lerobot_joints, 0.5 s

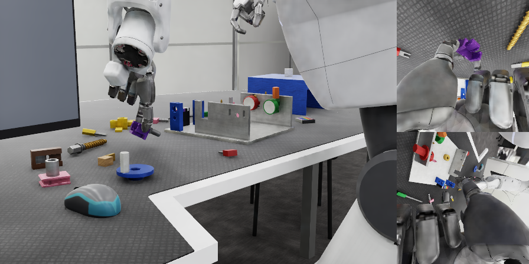R joints 134 -43 -58 78 -44 37 20, 460 -213 270, -51 41 -76, -86 -15 49, 27, tips -51 -79 196, -49 -115 196, -28 -79 94, -8 -80 88, 11 -86 81. L joints 128 -31 -90 105 -90 -36 -18, 403 258 58, 7 11 -99, 91 -41 1, 46, tips -53 72 192, -53 131 194, -26 85 90, -5 87 85, 13 92 75. Camera -397 926 251, 67 -72 -20, -73 -68 0
{"right_j1.pos": 134.1, "right_j2.pos": -42.8, "right_j3.pos": -58.3, "right_j4.pos": 77.5, "right_j5.pos": -44.1, "right_j6.pos": 37.3, "right_j7.pos": 19.8, "right_grip.pos": 28, "right_thumb_x.pos": -51.5, "right_thumb_y.pos": -78.6, "right_thumb_z.pos": 195.6, "right_index_x.pos": -49.2, "right_index_y.pos": -114.8, "right_index_z.pos": 196.0, "right_middle_x.pos": -28.1, "right_middle_y.pos": -78.8, "right_middle_z.pos": 94.3, "right_ring_x.pos": -7.5, "right_ring_y.pos": -80.3, "right_ring_z.pos": 88.3, "right_little_x.pos": 11.3, "right_little_y.pos": -86.3, "right_little_z.pos": 80.9, "left_j1.pos": 127.6, "left_j2.pos": -31.2, "left_j3.pos": -89.6, "left_j4.pos": 104.8, "left_j5.pos": -89.8, "left_j6.pos": -36.2, "left_j7.pos": -18.3, "left_grip.pos": 48, "left_thumb_x.pos": -53.2, "left_thumb_y.pos": 71.8, "left_thumb_z.pos": 192.4, "left_index_x.pos": -53.3, "left_index_y.pos": 131.4, "left_index_z.pos": 193.7, "left_middle_x.pos": -26.5, "left_middle_y.pos": 84.6, "left_middle_z.pos": 90.3, "left_ring_x.pos": -5.0, "left_ring_y.pos": 87.1, "left_ring_z.pos": 84.7, "left_little_x.pos": 12.7, "left_little_y.pos": 92.3, "left_little_z.pos": 75.1}

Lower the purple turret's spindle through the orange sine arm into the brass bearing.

{"right_j1.pos": 134.1, "right_j2.pos": -42.9, "right_j3.pos": -58.3, "right_j4.pos": 77.5, "right_j5.pos": -44.0, "right_j6.pos": 37.4, "right_j7.pos": 19.8, "right_grip.pos": 28, "right_thumb_x.pos": -51.5, "right_thumb_y.pos": -78.6, "right_thumb_z.pos": 195.6, "right_index_x.pos": -49.2, "right_index_y.pos": -114.8, "right_index_z.pos": 196.0, "right_middle_x.pos": -28.1, "right_middle_y.pos": -78.7, "right_middle_z.pos": 94.4, "right_ring_x.pos": -7.5, "right_ring_y.pos": -80.3, "right_ring_z.pos": 88.3, "right_little_x.pos": 11.3, "right_little_y.pos": -86.3, "right_little_z.pos": 80.9, "left_j1.pos": 133.4, "left_j2.pos": -31.7, "left_j3.pos": -91.1, "left_j4.pos": 108.0, "left_j5.pos": -88.6, "left_j6.pos": -34.5, "left_j7.pos": -16.2, "left_grip.pos": 36, "left_thumb_x.pos": -53.4, "left_thumb_y.pos": 71.4, "left_thumb_z.pos": 192.4, "left_index_x.pos": -53.3, "left_index_y.pos": 131.2, "left_index_z.pos": 193.6, "left_middle_x.pos": -26.5, "left_middle_y.pos": 84.6, "left_middle_z.pos": 90.3, "left_ring_x.pos": -5.0, "left_ring_y.pos": 87.1, "left_ring_z.pos": 84.7, "left_little_x.pos": 12.7, "left_little_y.pos": 92.3, "left_little_z.pos": 75.1}
